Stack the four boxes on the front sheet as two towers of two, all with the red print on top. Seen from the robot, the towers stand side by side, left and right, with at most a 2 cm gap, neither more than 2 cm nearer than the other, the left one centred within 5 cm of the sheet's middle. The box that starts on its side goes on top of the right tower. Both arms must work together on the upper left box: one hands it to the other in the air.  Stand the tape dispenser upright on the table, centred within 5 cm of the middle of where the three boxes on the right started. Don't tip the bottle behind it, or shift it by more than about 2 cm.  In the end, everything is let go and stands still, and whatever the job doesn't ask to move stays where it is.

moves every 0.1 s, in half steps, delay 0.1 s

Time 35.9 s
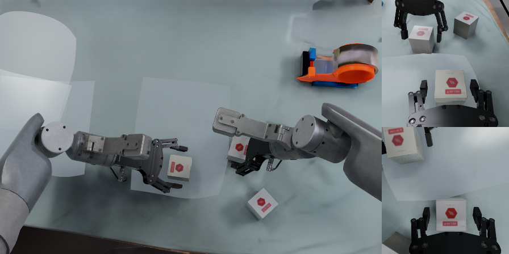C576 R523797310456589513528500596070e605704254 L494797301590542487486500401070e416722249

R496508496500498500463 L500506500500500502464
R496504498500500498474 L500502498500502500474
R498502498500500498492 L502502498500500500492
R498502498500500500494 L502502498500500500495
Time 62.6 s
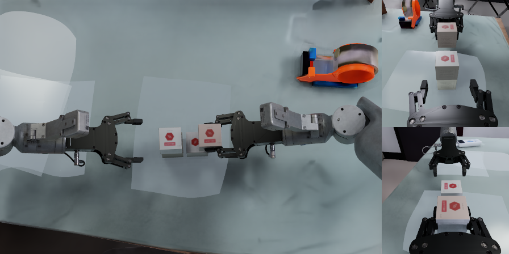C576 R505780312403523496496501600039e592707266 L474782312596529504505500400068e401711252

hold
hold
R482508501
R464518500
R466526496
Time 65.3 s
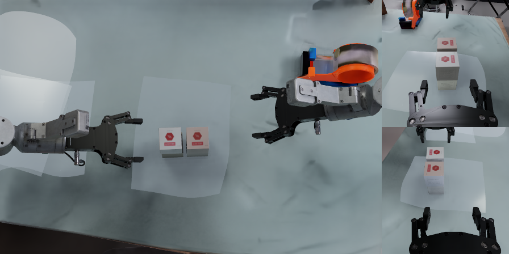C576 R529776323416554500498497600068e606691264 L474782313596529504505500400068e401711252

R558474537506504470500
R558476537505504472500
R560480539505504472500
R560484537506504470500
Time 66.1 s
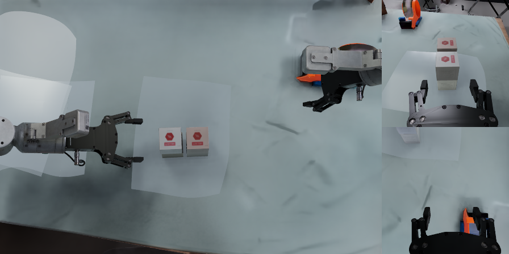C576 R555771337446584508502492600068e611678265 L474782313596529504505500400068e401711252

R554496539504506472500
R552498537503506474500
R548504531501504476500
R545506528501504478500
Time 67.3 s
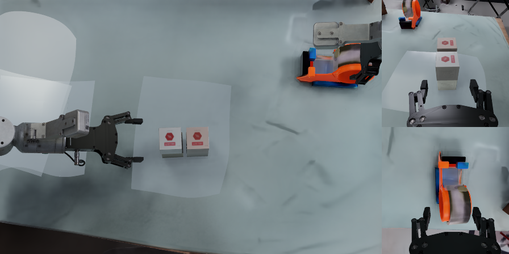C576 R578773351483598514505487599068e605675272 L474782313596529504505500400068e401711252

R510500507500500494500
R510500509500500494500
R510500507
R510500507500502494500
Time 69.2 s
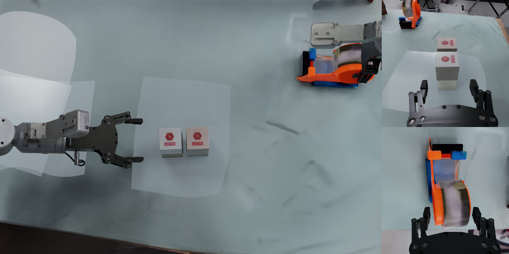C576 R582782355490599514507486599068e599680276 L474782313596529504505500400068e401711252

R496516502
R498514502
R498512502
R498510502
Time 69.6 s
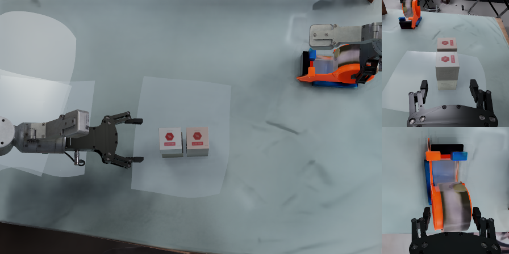C576 R582785355490599514507486599068e597682276 L474782313596529504505500400068e401711252

R496508500500500500475
R496506500500500500475
R498504500500500500483
R498504498500500500486
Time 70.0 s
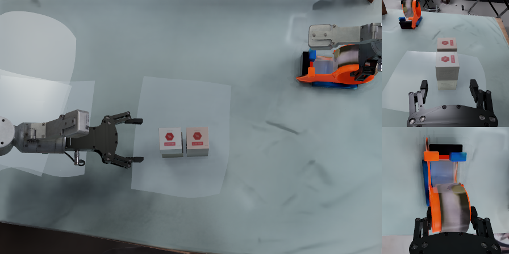C576 R582786356491598515507486599058e597682277 L474782313596529504505500400068e401711252

R498504498500500500486
R498504498500500500486
R498504498
R498504498
R498502498
R498502498
R498504498
R498504498
R498502498
R498502498
R498502498
R496480494
R494456492
R485456477
R476470461
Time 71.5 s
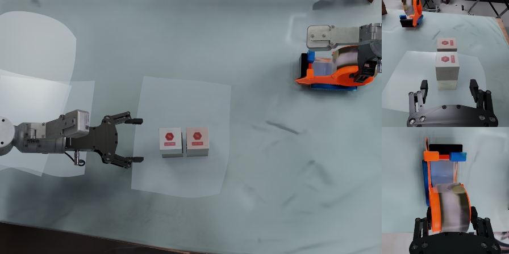C576 R580781353491599514507486599059e601679274 L474782313596529504505500400068e401711252

R467488446
R467494446
R465496444
R465498442
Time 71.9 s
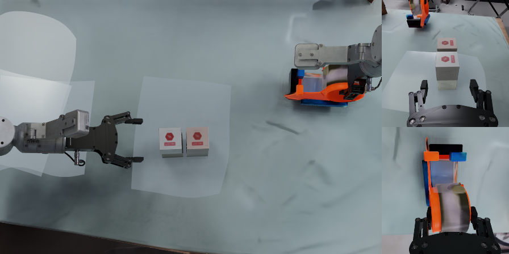C576 R572780341491599514507486599059e608676269 L474782313596529504505500400068e401711252

R465498442
R465500440
R463500440e519510473
R463502440e517512475
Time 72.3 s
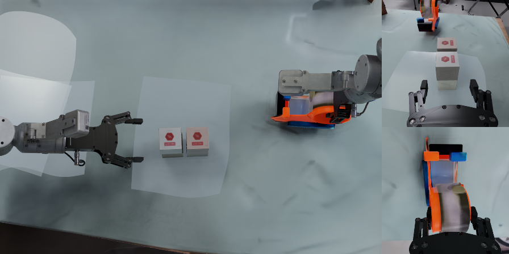C576 R566780331491599515507486599059e611676265 L474782313596529504505500400068e401711252

R463502444
R465500446
R469498452
R472498456
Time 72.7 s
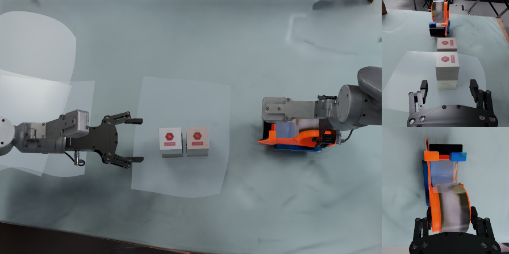C576 R559781319491599515507486599059e614678261 L474782313596529504505500400068e401711252

R476500463
R478500467
R482498471
R485498475
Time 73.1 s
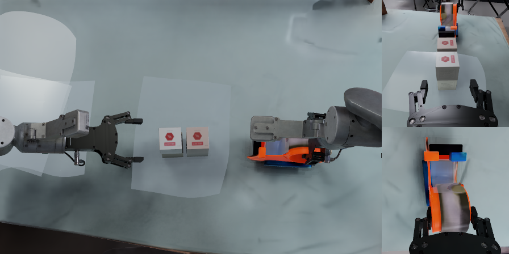C576 R554782311491599514506486599059e615679259 L474782313596529504505500400068e401711252

R491498487
R493498490
R493496490
R493496490
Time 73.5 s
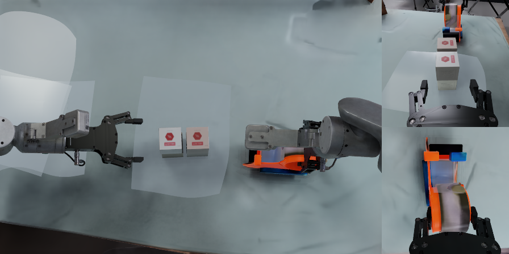C576 R552782308491599514506486599059e615680259 L474782313596529504505500400068e401711252

R494498494
R492498494
R494498492
R492496492
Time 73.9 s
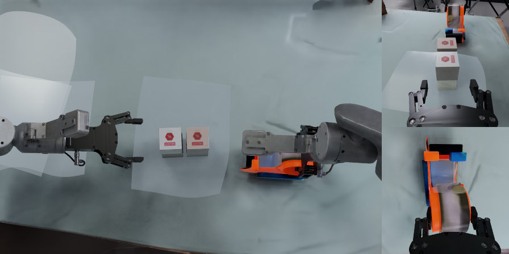C576 R550782305491599514506486599059e615680258 L474782313596529504505500400068e401711252

R492496492
R496498496
hold
R500496504
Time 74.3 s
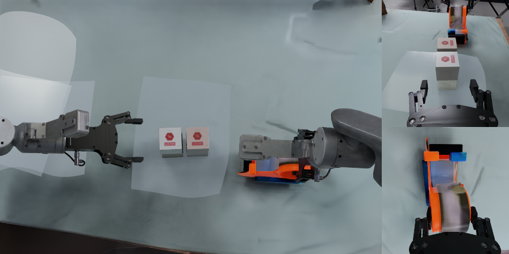C576 R549782304491599514506486599059e615681258 L474782313596529504505500400068e401711252

R500496504
R500496504
R502498504
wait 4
R500512500
R500524500
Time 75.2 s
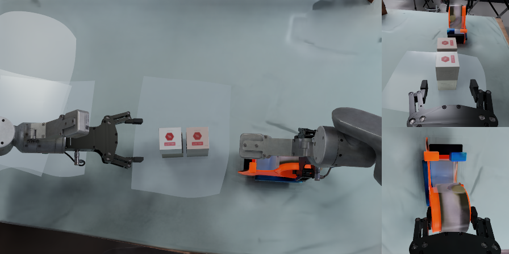C576 R550782305491598515507486599059e615681258 L474782313596529504505500400068e401711252

R498526496
R498520494
R498514494
R498510496
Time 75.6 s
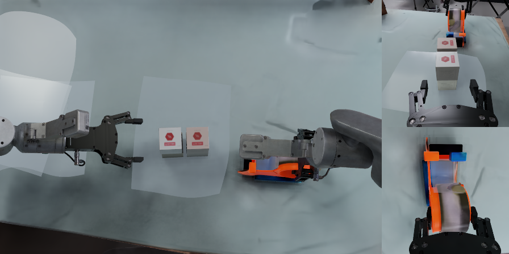C576 R550785305491598515507486599059e614682259 L474782313596529504505500400068e401711252

R498506496500500500514
R498504496500500500511
R498504496498500500509
R498502496
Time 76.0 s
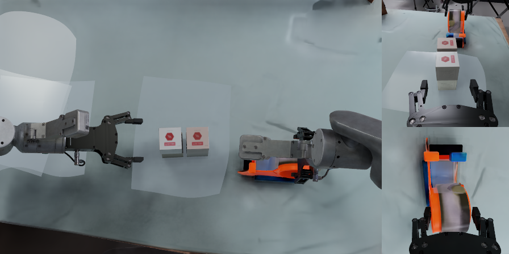C576 R550786305491598515507486599067e614683259 L474782313596529504505500400068e401711252

hold
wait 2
R500480496
R500458492
R502440496
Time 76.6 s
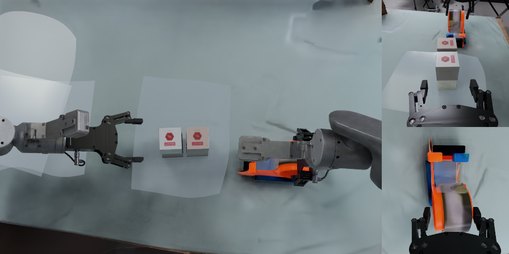C576 R549783303491599514507487599068e615681258 L474782313596529504505500400068e401711252

R502434496
R502438498
R504444498
R504466502
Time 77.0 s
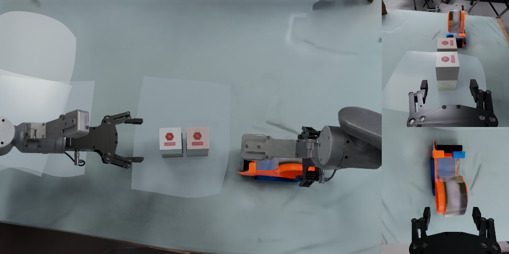C576 R549772301491599513507487599068e618677256 L474782313596529504505500400068e401711252

R502488506
R502498502
hold
hold
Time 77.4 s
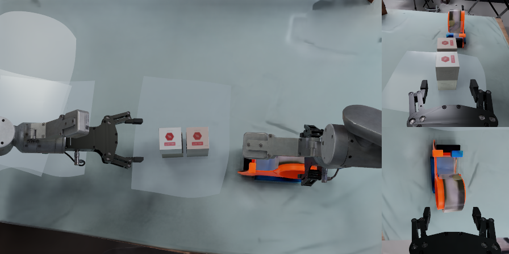C576 R550769301491599514507487599068e619675255 L474782313596529504505500400068e401711252

hold
hold
hold
hold
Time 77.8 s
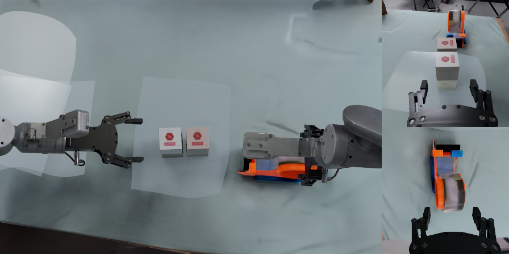C576 R550769302491599514507487599068e619675255 L474782313596529504505500400068e401711252

hold
hold
hold
hold
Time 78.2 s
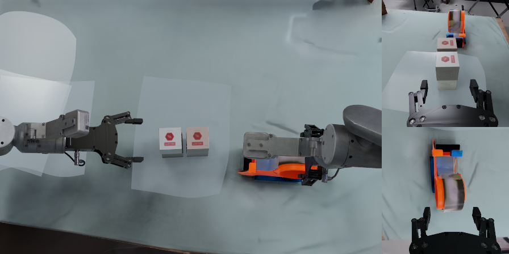C576 R550769302491599514507486599068e619675255 L474782313596529504505500400068e401711252

hold
hold
hold
hold
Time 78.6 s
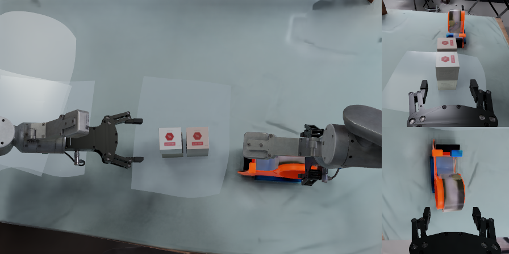C576 R550769302491599514507486599068e619675255 L474782313596529504505500400068e401711252

done
